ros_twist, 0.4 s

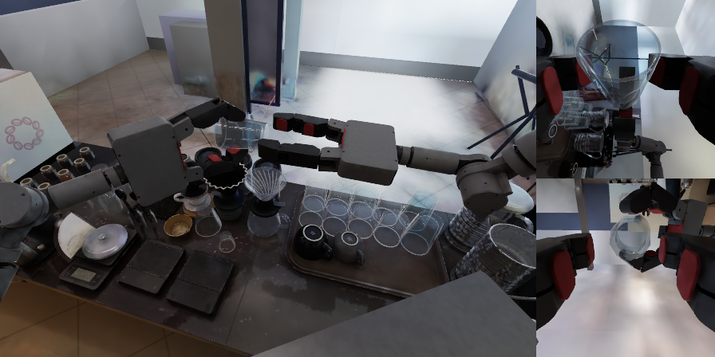R 650 -196 354, 57 82 0, -82 57 -1, 106. L 700 -127 351, 35 -94 -1, -1 -2 100, 55. Base. Head -18 42. Camera 133 -18 702, 70 -23 -67, -31 -95 0

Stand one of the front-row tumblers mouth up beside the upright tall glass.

right_twist: {linear: {x: -0.045, y: -0.079, z: 0.001}, angular: {x: -0.37, y: 0.13, z: 0.16}}
right_gripper: {position: 0.106}
left_twist: {linear: {x: -0.128, y: 0.055, z: 0.012}, angular: {x: 0.03, y: -0.15, z: -0.09}}
left_gripper: {position: 0.044}
cmd_vel: {linear: {x: 0.000, y: 0.000}, angular: {z: -0.013}}
head: {pan: 0.00, tilt: 0.00}
